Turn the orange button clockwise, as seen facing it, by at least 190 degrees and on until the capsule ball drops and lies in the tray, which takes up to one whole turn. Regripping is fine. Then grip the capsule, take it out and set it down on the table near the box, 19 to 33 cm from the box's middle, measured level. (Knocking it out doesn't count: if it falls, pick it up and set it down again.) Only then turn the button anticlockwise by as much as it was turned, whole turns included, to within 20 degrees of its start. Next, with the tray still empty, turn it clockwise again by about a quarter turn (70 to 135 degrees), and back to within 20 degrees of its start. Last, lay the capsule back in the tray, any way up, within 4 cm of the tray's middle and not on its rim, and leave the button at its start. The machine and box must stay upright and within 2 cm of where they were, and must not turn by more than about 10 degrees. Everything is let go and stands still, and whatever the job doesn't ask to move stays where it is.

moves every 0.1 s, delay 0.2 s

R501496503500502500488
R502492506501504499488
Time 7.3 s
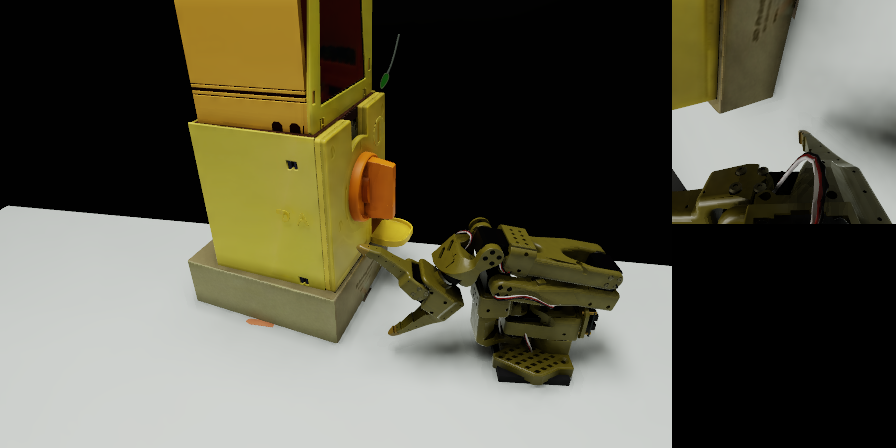C530 R509600361434575505575566494115

R503487511501507499472
R505485513501509498479
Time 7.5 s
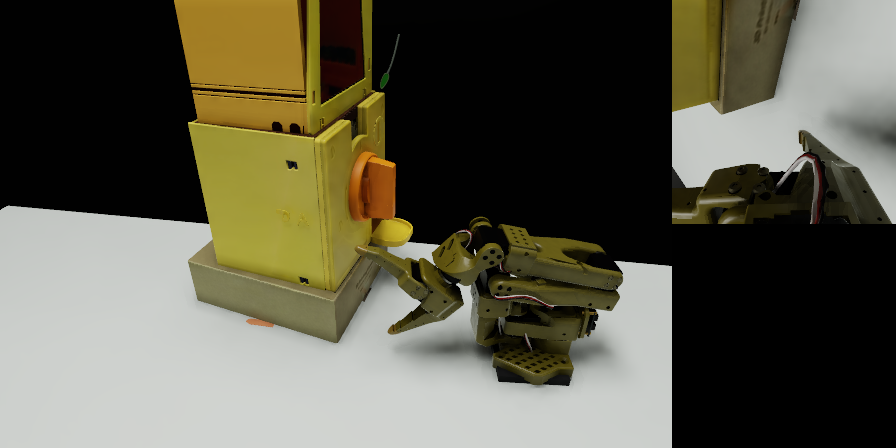C530 R509599362433574506574567493109

R506485516501512499466
R507486519501513500477
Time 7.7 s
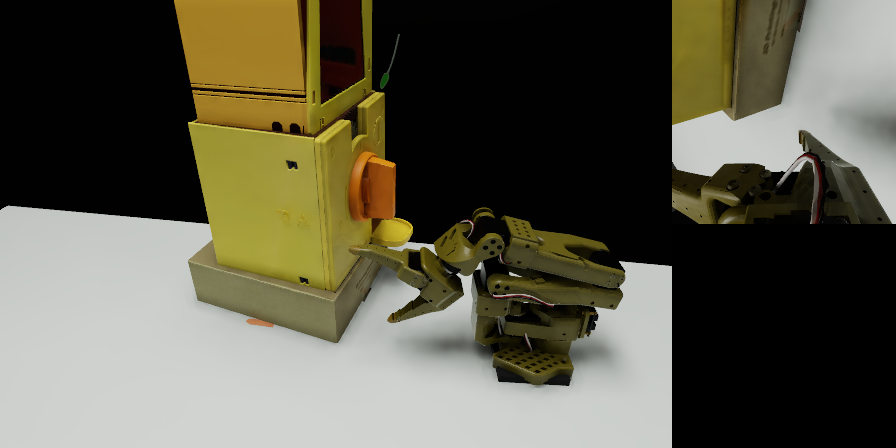C530 R510596364433574510573568489093

R510488522501517501466
R512489524501520502477
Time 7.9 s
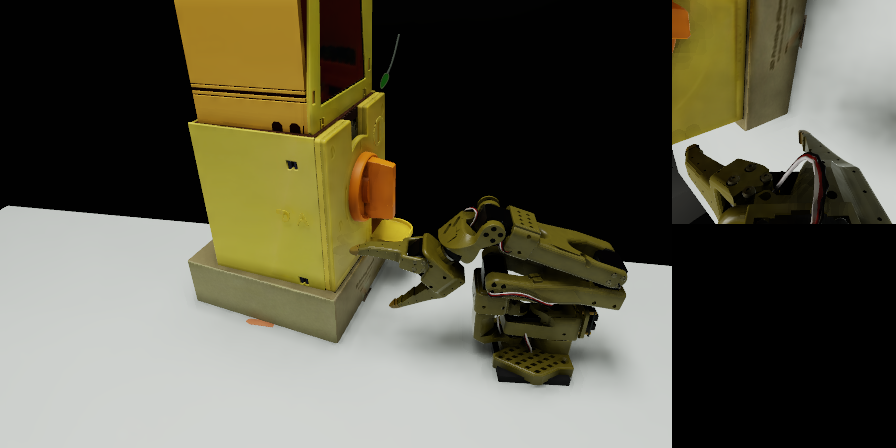C530 R511592369434573518571568481067

R513489528502523505466
R514487531503526507477
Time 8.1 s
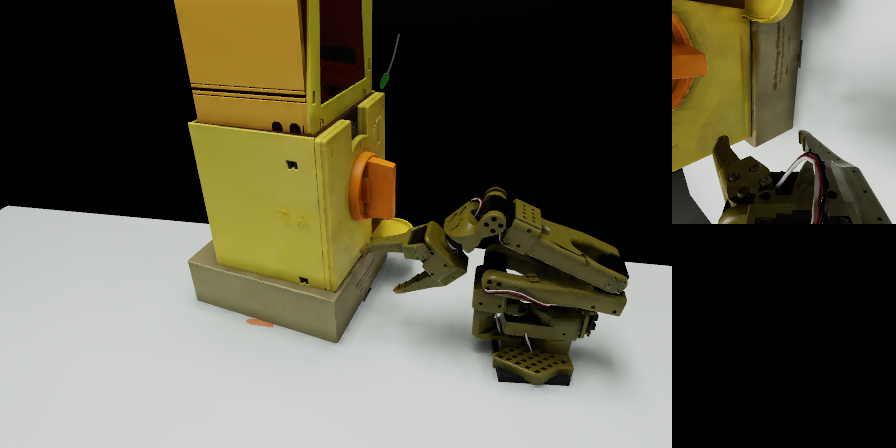C530 R513591372436573525568569474053

R515481537509528513469
R514477542514529518481
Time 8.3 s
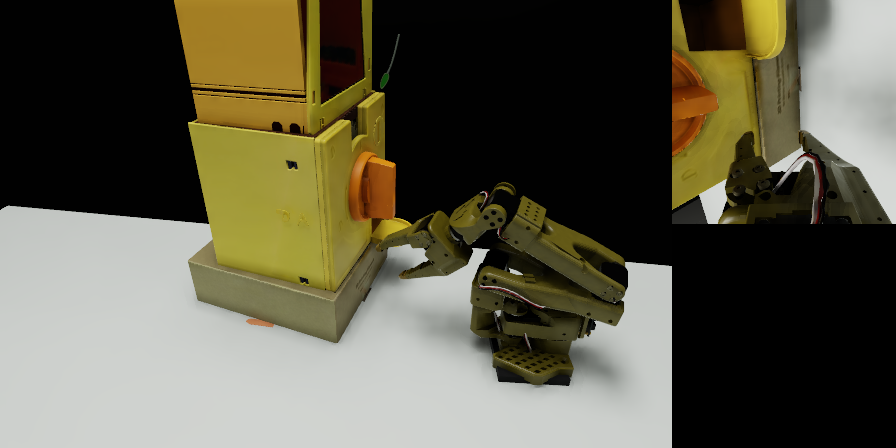C530 R516589378439570537561571464033

R503474534517518520482
R493476523518507519492
